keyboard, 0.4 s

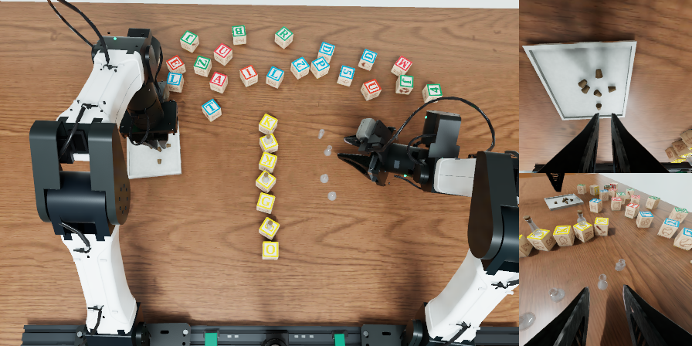R 190 831 352, -83 41 38, 39 -4 92, 38. L -187 824 358, 5 98 -17, 100 -4 7, 16. Camera 877, 2 94 34, 100 -2 0

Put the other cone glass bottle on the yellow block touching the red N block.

R> a3 f4 w1 L> f4 s2
